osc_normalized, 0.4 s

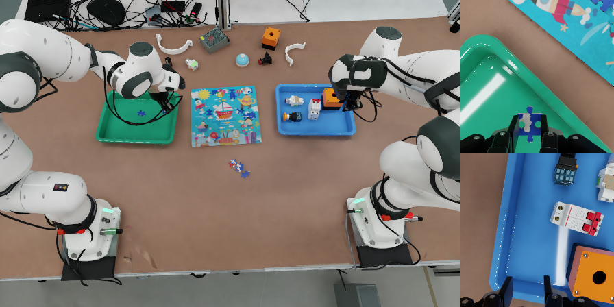R 370 -449 152, 0 0 -100, 99 14 0, 36. L 433 267 80, 2 0 -100, -77 -64 -2, 26. Camera -233 9 1076, 41 0 -91, -4 -100 -1

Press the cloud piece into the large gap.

[0.000, 0.000, 0.000, 0.000, 0.000, 0.000, 0.19, -0.006, -0.512, -0.092, 0.001, 0.001, -0.480, 0.66]
